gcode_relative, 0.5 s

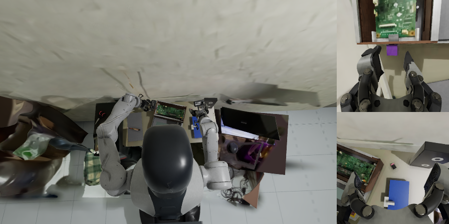R 454 -240 182, 81 12 -57, 16 -99 2, 121. L 523 112 42, 5 -61 -79, -93 27 -26, 39. Camera 70 -22 1280, 31 0 -95, -5 -100 -2

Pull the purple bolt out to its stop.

T2 G91 G1 X2.4 Y-2.0 Z-2.5 A0.3 B-0.4 C0.3 S0.0
